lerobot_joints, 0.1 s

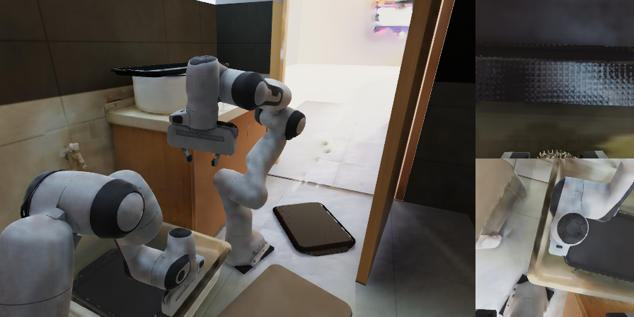R joints -2 -55 11 -131 4 77 20, 9 -160 550, 8 -2 -100, 97 21 8, 66. L joints -7 23 -1 -139 2 161 -41, 50 -79 47, 0 2 -100, 0 -100 -2, 29. Camera -418 477 864, 40 -83 -38, -90 -44 0
{"right_j1.pos": -2.3, "right_j2.pos": -54.8, "right_j3.pos": 10.9, "right_j4.pos": -131.0, "right_j5.pos": 4.2, "right_j6.pos": 76.9, "right_j7.pos": 20.0, "right_grip.pos": 85, "left_j1.pos": -6.6, "left_j2.pos": 23.3, "left_j3.pos": -1.3, "left_j4.pos": -138.7, "left_j5.pos": 2.3, "left_j6.pos": 160.9, "left_j7.pos": -40.9, "left_grip.pos": 37}

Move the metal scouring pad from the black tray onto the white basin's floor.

{"right_j1.pos": -5.1, "right_j2.pos": -61.0, "right_j3.pos": 11.6, "right_j4.pos": -140.6, "right_j5.pos": -0.1, "right_j6.pos": 84.1, "right_j7.pos": 23.7, "right_grip.pos": 85, "left_j1.pos": -6.9, "left_j2.pos": 25.1, "left_j3.pos": -1.3, "left_j4.pos": -139.6, "left_j5.pos": 2.5, "left_j6.pos": 164.4, "left_j7.pos": -41.3, "left_grip.pos": 28}
